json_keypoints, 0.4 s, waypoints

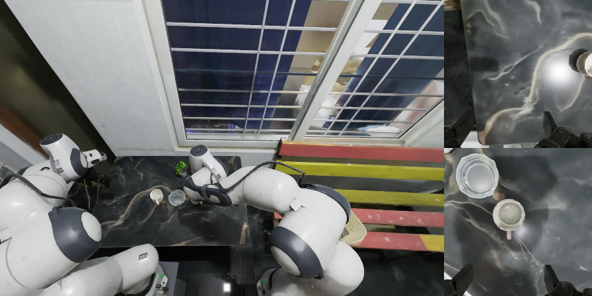R 383 77 182, 0 0 -100, 74 -67 -1, 88. L 357 588 246, 0 -1 -100, 1 -100 1, 87. Camera -47 -20 1081, 64 0 -77, 4 -100 3
{"right": {"points": [384.0, 76.9, 301.6, 343.4, 113.5, 182.0, 423.5, 41.4, 181.3]}, "left": {"points": [356.6, 588.4, 365.7, 357.2, 533.9, 246.1, 356.1, 641.2, 245.4]}}

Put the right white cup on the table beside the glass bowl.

{"right": {"points": [383.0, 76.2, 302.6, 342.7, 112.8, 182.9, 422.7, 40.7, 182.3]}, "left": {"points": [356.8, 588.4, 365.8, 357.2, 533.8, 246.1, 356.2, 641.5, 245.5]}}
